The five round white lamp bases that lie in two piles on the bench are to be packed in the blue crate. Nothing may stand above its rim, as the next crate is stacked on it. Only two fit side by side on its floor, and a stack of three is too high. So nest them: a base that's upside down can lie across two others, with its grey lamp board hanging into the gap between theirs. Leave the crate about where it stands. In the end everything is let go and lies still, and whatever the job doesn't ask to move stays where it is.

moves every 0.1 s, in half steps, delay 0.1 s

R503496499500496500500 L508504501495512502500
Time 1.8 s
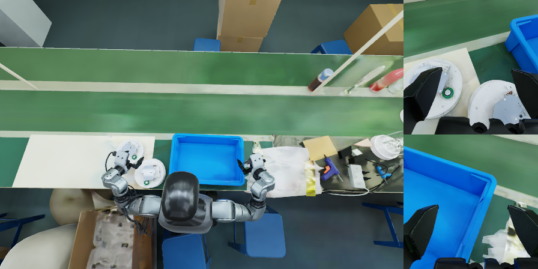C571 R554715297467559573593506537082e558711232 L416719300533558575593495463082e413717238

R506492496500490500500 L517510501489524504500
R512484492501480498500 L530518502483542508500
R517478492502474496500 L540522502480554511500
R519474491503470497500e522454479 L543524501478560517500e469448511
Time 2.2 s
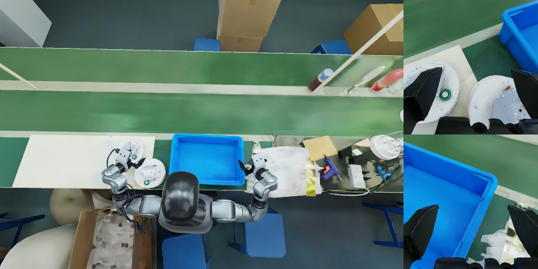C571 R555715296463560571591507542082e559710231 L419720300540562567588495453082e411715239

R520472489503468497500e524450480 L546526500478562517500e470442515
R517466490504466500500 L544526499480562515500
R517464492506466501500 L544524499483562514500
R515472491504472500500 L538522499488564519500
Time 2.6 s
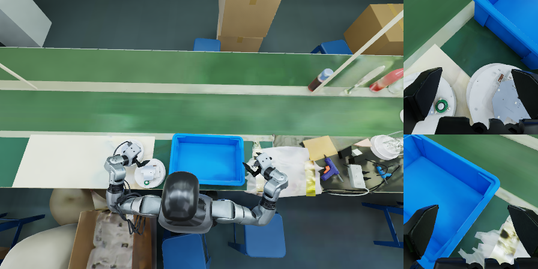C571 R558711294451560563581505558082e563702229 L426724300552575540565496424082e406706242

R512478492504478500500e512462497 L533522494488564519500e491446535
R507484494504484500500 L529522493489564519500e494446534
R503486499504488500500 L525520491492564518500
R501488503504494500500 L524520491496564514500
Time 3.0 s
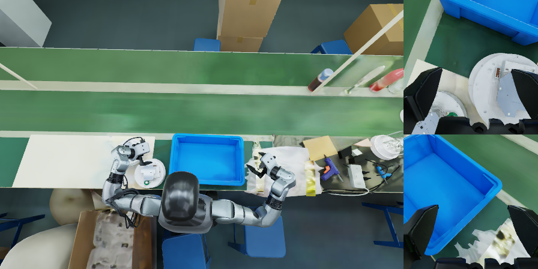C571 R561708292443560556572505569082e565696228 L433728300552585511527497404082e405696250

R499490502e503474493 L514520487496562515500
R499492502e505472489 L505516489499558517500e505472528
R497492503 L501514487500558515500
R498488506 L500510485500556511500
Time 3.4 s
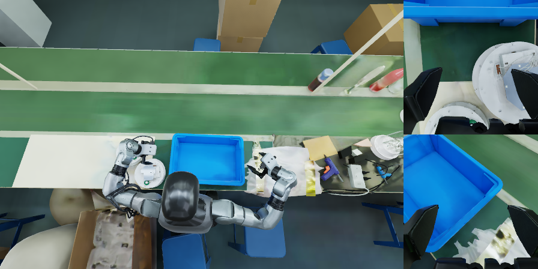C571 R561707292442560555571505570082e565693227 L437730299544590493489497401082e406693256

R498490504 L503508484499554506500
R499492502e503474493 L497506481498550504500
R499492502e502470490 L495506481499548502500
R498490504 L493504482499544502500
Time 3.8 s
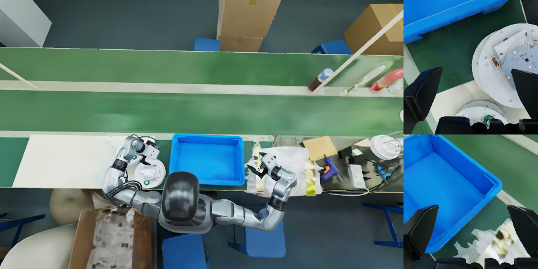C571 R561708292442560555571505570082e565691226 L437731297534592481457497410082e407687260

R498486506506498502500 L492502483497544501500
R498490504 L488500482498542499500
R498492504 L485502478496542498500
R498492504e500478496 L483502478496542498500
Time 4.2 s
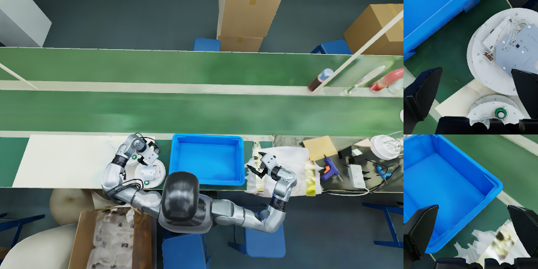C571 R561707292442560555571504571082e565689226 L436731295527593474436497423082e408683263

R501492503e501474494 L486498483497544497500
R498490504 L483500478494548498500
R499486506506500501500 L483498478496550498500
R500490504 L480496476497554497500
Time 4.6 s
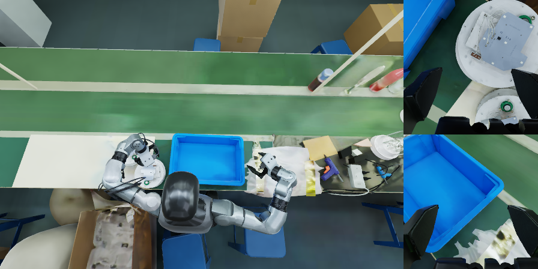C571 R561707292441560554571505571082e565686225 L433731291517592466415496448082e411678266

R500490504 L480496476497558497500
R500490504 L482494481499554497500
R500490504e499480497 L485494485499546497500
R500490504e499478497 L488494493501532498500
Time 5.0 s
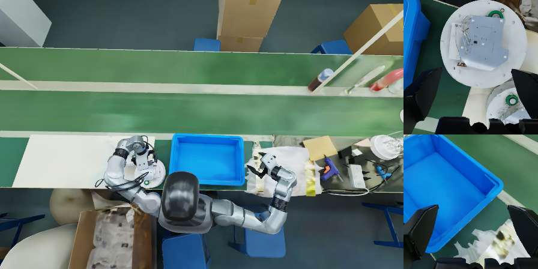C571 R561708292442560554571505571082e565686225 L429730286505591460402496478082e413675269

R500488504 L492496499503522499500
R499484506508500501500 L497496503503512499500
R500486504 L499496506504506502500
R500488504 L501496507
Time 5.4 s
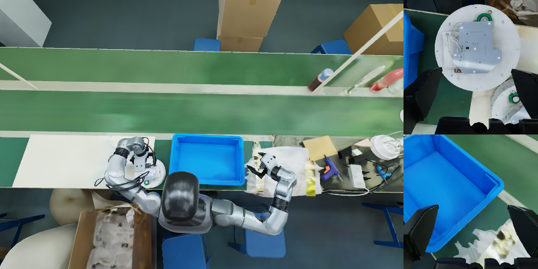C571 R560708292441560554570505571082e565684224 L428730284501591458400497491082e414675270

R500490504 L501496507
R500490504 L503496508
R501490503 L502494510
R501490503 L502494510
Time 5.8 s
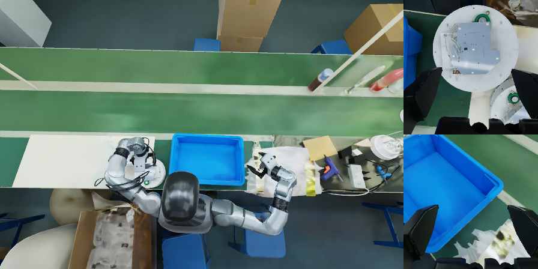C571 R561707292442560555571504571082e565683224 L427730284500591458400496491082e414675270

R503490503 L504494511
R503490503 L502496510
R501490503 L502496510
R500490504 L502496510
R500490504 L503494508
R501490503 L503494508
R501490503 L503496508
R500490504 L502498505
R500490504 L502498505
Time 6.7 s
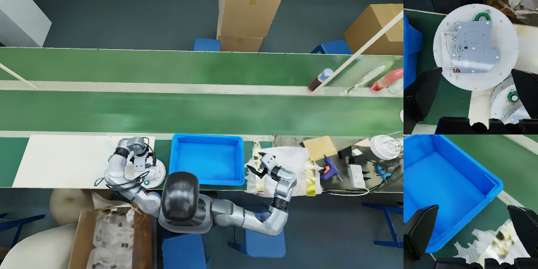C571 R561707292442560555571504571082e565683224 L428730284500591459400496491082e414675270

R500490504 L502498505
R501490503 L502498505
R501490503 L502498505
R500490504 L502496505
R500490504 L502496505
R501490503 L502498505
R501490503 L502498505
R500490504 L502498505
R500490504 L500498504
R500490504 L499514502500494504500
R501490503 L497532501499490508500
R501490503 L496538494501490509500
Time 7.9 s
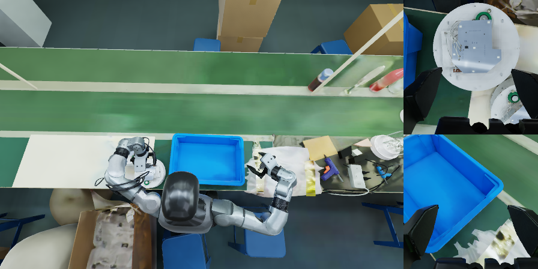C571 R561707292442560555571504571082e565683224 L427732284500591458401495489082e414675270

R500490504 L499532493501494507500
R500490504 L501522487502498505500e498492495
R500490504 L502516486e498488495
R501490503 L500514480
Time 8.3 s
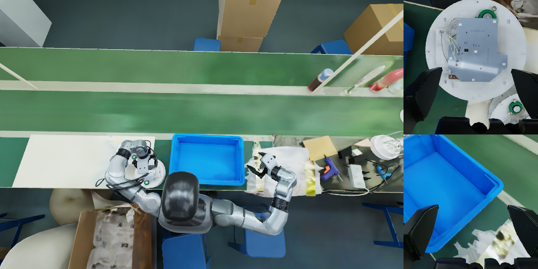C571 R561707292442560555571504571082e565683224 L428737283498591458401491486082e414677270

R501490503 L499516476
R500490504 L501514477
R500490504 L502514479
R501490503 L503508488
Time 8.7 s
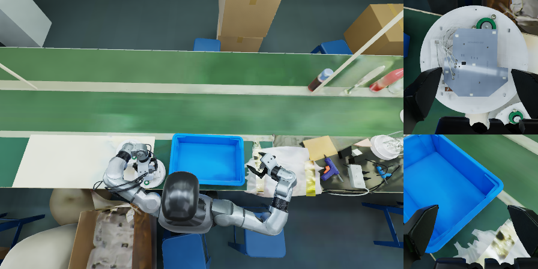C571 R561707292442560555571504571082e565683224 L427740278497591458401490486082e412676268

R501490503 L502502496
R500490504 L502500501503500499480
R500490504 L501500503503500499480
R501490503 L499500502502500501488
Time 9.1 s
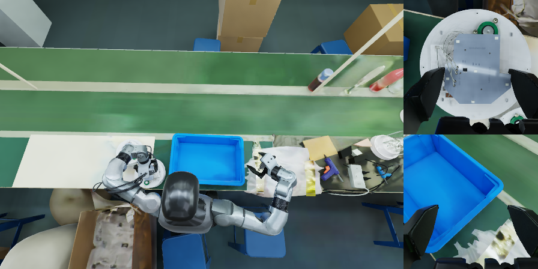C571 R561707292442560555571504571082e565683224 L428741277498591458401491486075e412676267

R501490503 L499500502500500500488
R500490504 L499500502500500500488
R500490504
R501490503
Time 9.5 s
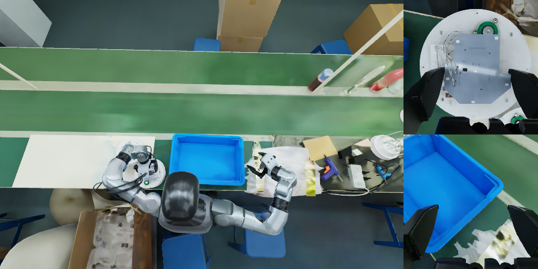C571 R561707292442560555571504571082e565683224 L428741277498591458401491487075e412676267

R501490503
R500490504
R500490504
R500490504
R500490504
R501490503
R501490503
R500490504
R500490504
R500490504
R501490503
R501490503
R500490504
R500490504
R500490504
R500490504
R499490502
R499490502
R500490504
R501490503
R501490503
R500490504
R503490503
R501490503 L502470501500498500490
R500490504 L506442501
R500490504 L544432499498486495490
R500490504 L573442497494474493490
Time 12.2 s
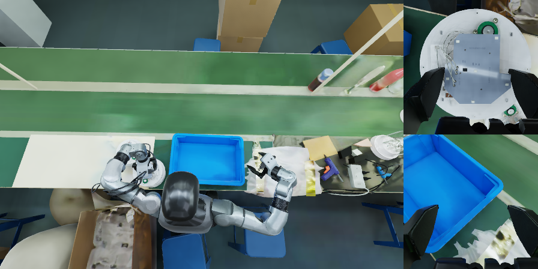C571 R561707292442560555571504571082e565683224 L428734279496592461402489484075e412673265

R500490504 L594464499494464493490
R500490504 L601480502493460495490
R498490504 L606492506495460496490
R499492502 L608494512498458495490
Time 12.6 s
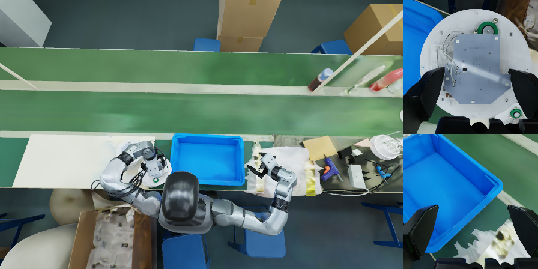C571 R561707292442560555571504571082e565683224 L443728280506591460407491465075e414669266

R499492502 L612494513501456494490
R501494503 L614494514501454494490
R502496501 L619494516501452494490
L625494519501450494490
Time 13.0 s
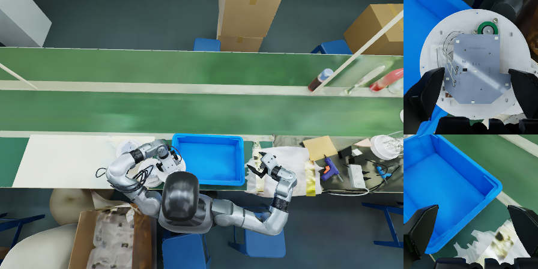C571 R561707292442559555571504571082e565683224 L462728283517592464418493443075e421666273

R499496502 L628492522501448494490
L631492524501448492490e571500542
L632492528503446493490e577508538
L634490532503446493490
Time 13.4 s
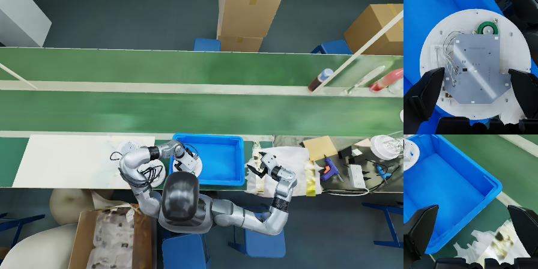C571 R561707292442559555571504571082e565683224 L484729286527592471437494422075e435664281

L634486533505448493490
L631488534503446493490
L622488535503448493490
L615488536503450493490e590530499
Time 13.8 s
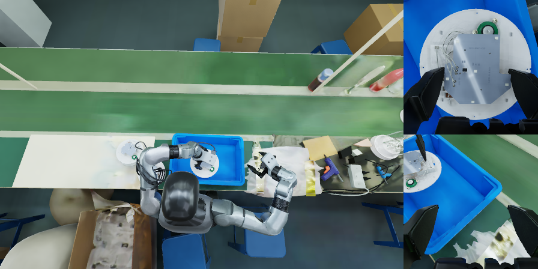C571 R561706292441559556571503571082e565683224 L507729291534592483462497408075e453666285

L604488536503454493490e584534492
L598488535503458493490
L575494532503466493490
L556506531503472493490
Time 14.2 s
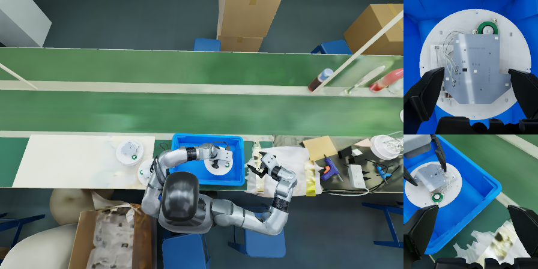C571 R561706292441559556571503571082e565683224 L525730294538592492484498401075e469672283

L528502525502482494490
L514496517502492494490
L503492514
L503494508
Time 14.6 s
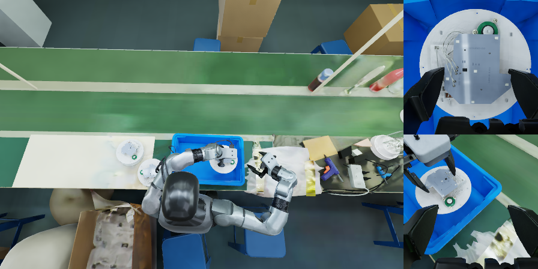C571 R561706292441559556571503571082e565683224 L530732296540592496493499400075e474675281

L503494508
L503494508
L503494508
L501492507
L501492507
L502494505
L504494506
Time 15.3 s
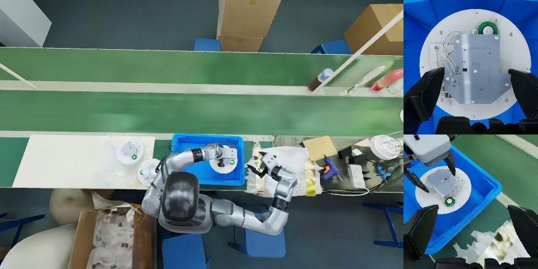C571 R561706292441559556571503571082e565683224 L530732296540592496493499400075e474675281

L504492506
L503492508
L504494506
L504494506
L503494508
L504494506
L504494506
L503494508
L504494506
L504494506
L504494506
L502494505
L502494505
L502494505
L502494505
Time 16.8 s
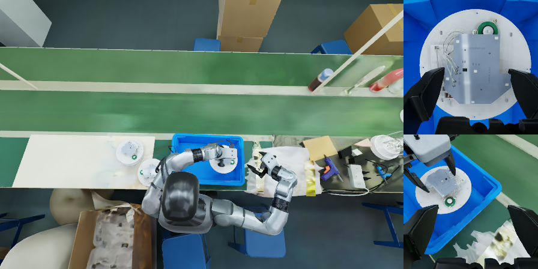C571 R561706292441559556571503571082e565683224 L530732297540591496493499400075e474675281

L502494505
L502514505
L502532505
L502552505
L505560504
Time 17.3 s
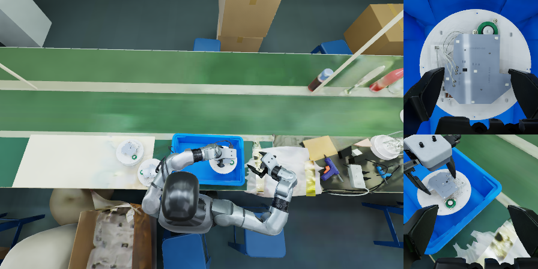C571 R561706292441559556571503571082e565683224 L530736296541591495494498400075e474678281

L505566509505498498490
L504566511505498498490
L503554512507498499490
L503540514507500499490
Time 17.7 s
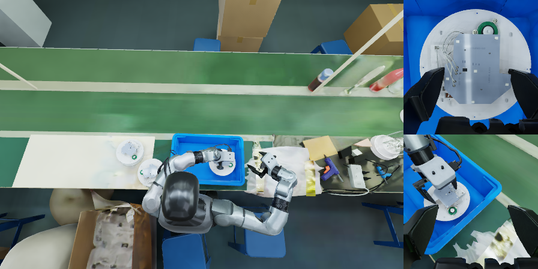C571 R561706292441559556571503571082e565683224 L531748295541591495494497400075e475686281

L503528514505500498490
L502522512
L501510507
L502502505
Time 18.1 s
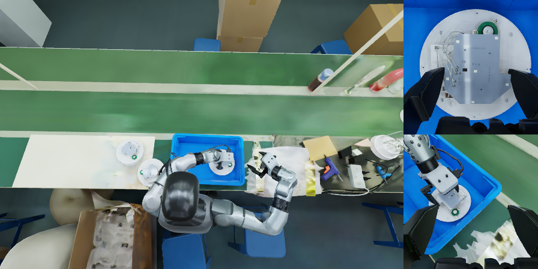C571 R561706292441559556571503571082e565683224 L531754296541591496495498400075e476690280

L500498504504502500514
L500498504504502500508
L501498503503502499506
L500498504
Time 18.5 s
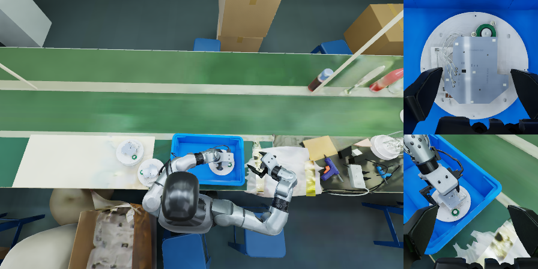C571 R561706292441559556571503571082e565683224 L531754296542591496495498400081e476690280

L500498504
L500498504
L500472504
L500446504
L498424499
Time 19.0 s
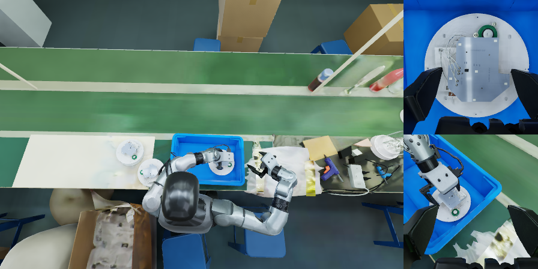C571 R561706292441559556571503571082e565683224 L531752297542591498494500400081e476689281

L495416491e479454513
L477428488497508497500e453462523
L460440487499516493500
L442454484500526489500
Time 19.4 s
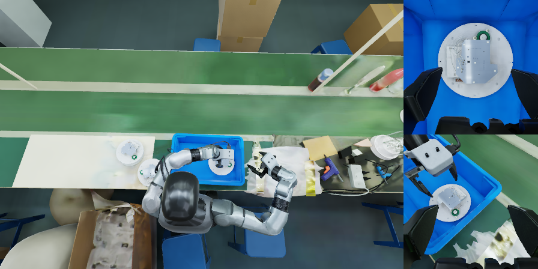C571 R561706292441559556571503571082e565683224 L528739298543590496494499400081e470681284

L437464475499530487500
L426476470498536484500
L416484468496540483500
L403490467496540483500
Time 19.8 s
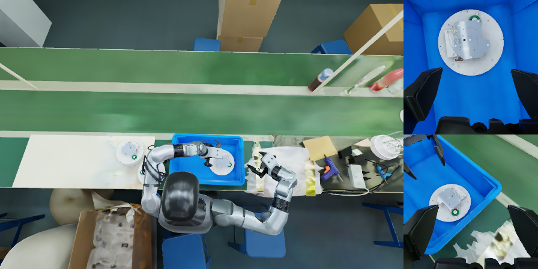C571 R561706292441559556571503571082e565683224 L514733297548587489480499402081e452677288

L398492465497540481500
L394494463496534483500e381522462
L393494465496530483500e389526450
L392492467498522484500
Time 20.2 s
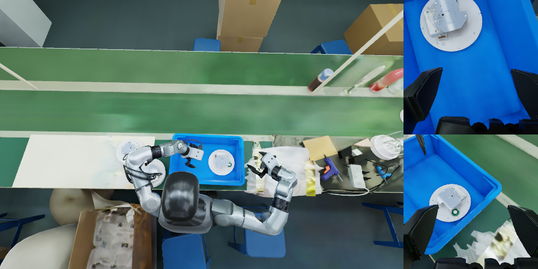C571 R561706292441559556571503571082e565683224 L493732293554581477465497406081e430678283

L393488471501516483500
L392494469498506484500
L392500467497500486500
L392504467499486487500
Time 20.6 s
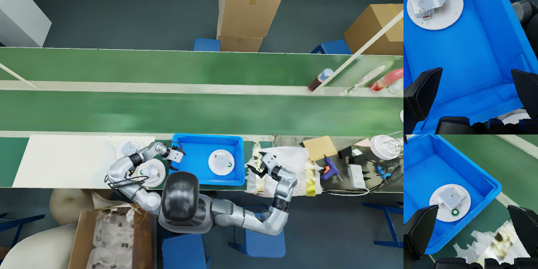C571 R561706292441559556571503571082e565683224 L474731290559576474462498408081e414680271

L392508469498476488500
L392512469499462491500
L395516470501454492500
L396516473501448492500
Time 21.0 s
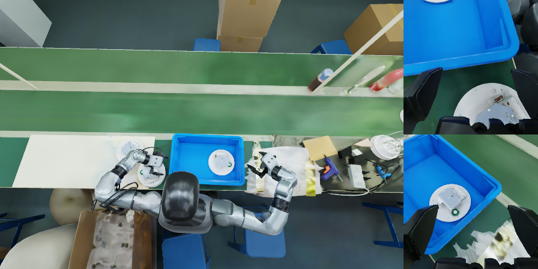C571 R561706292441559556571503571082e565683224 L450734284568572486482498402081e406678252

L397518476501444492500
L404514481502446490500
L410514481503448493500
L434510487502462494500
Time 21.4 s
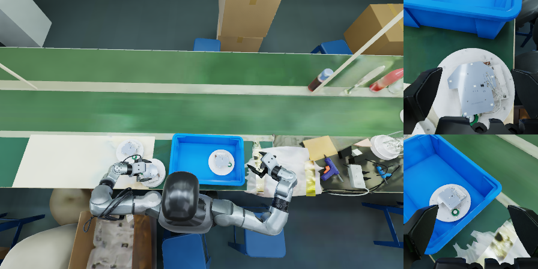C571 R561706292441559556571503571082e565683224 L432737280571570509514499401081e405675243

L455506489502472496500e501494503
L478502495501484498500
L492496503503492497500
L501490513505498498500
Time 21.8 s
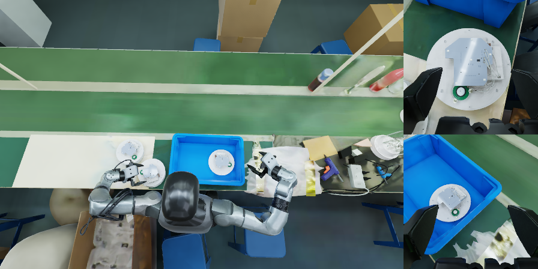C571 R561706292441559556571503571082e565683224 L424739278570569519528498404081e405674242

L497496501
L498500499
hold
hold
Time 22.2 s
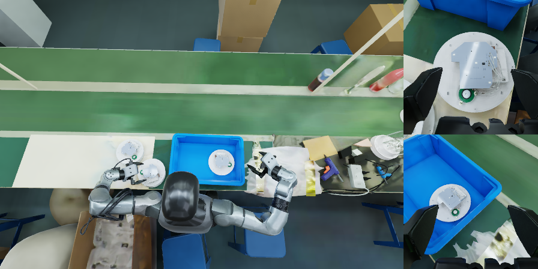C571 R561706292441559556571503571082e565683224 L424738279570569520528500404081e405674242

hold
hold
hold
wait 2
L498516499502496496500
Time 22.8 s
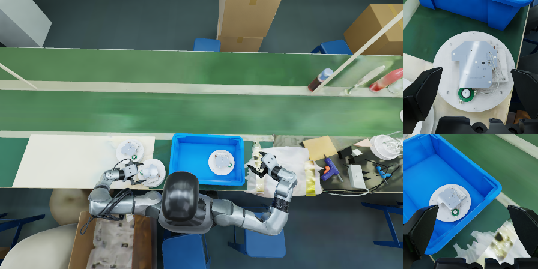C571 R561706292441559556571503571082e565683224 L424739279570569520529499404081e405675243

L498534499502494494500
L504538502504494495500
L508530506503494497500
L515520506
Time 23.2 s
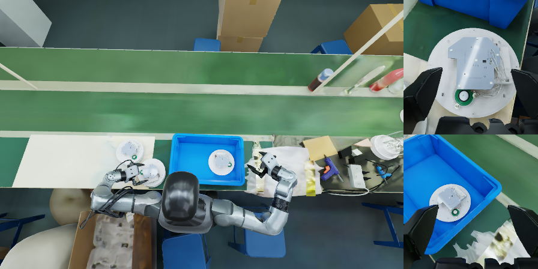C571 R561706292441559556571503571082e565683224 L425743279572566523531499405081e404678246

L518516503
L521514502
L524512504
L526512505
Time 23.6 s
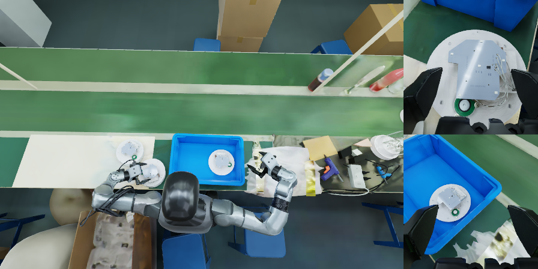C571 R561706292441559556571503571082e565683224 L428746281571565525534500406081e404679247

L526512505
L526512505
L525510507
L518506503
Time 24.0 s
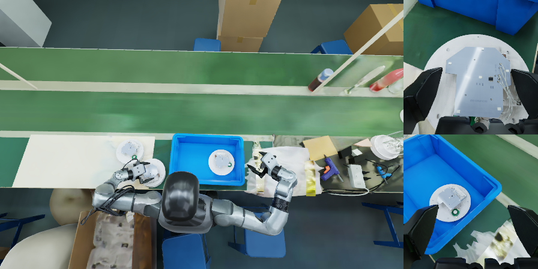C571 R561706292441559556571503571082e565683224 L432748282571566525534500406081e404680248

L511504500
L505502498500504500481
L505502498500504500481
L503502497500504500487
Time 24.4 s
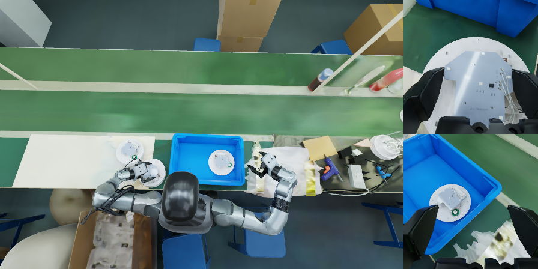C571 R561706292441559556571503571082e565683224 L433748283571566525534499406076e404680248

L505500498500504500487
L505500498500504500487
L505502498
hold
L503502497
L505500498
L505500498
L503502497
L503502497
L503500497
L505500498
L503502497
L503502497
L503500497
L505500498
L505502498
hold
hold
L503500497
L503500497
L503502497
hold
L503500497
L503500497
L503502497
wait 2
L503472497
L503444497
L518414503501506498490
L533404510501510498490
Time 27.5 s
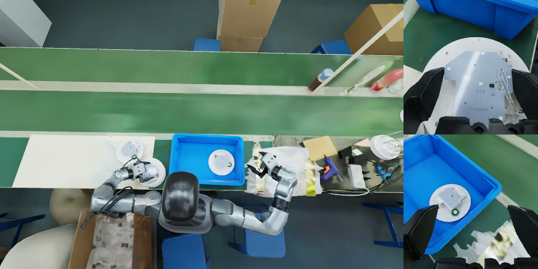C571 R561706292441559556571503571082e565683224 L432742282570567525533500406075e405676244

L570420525499520497490
L599442538498530499490
L619464542498536499490
L619474542499536502490
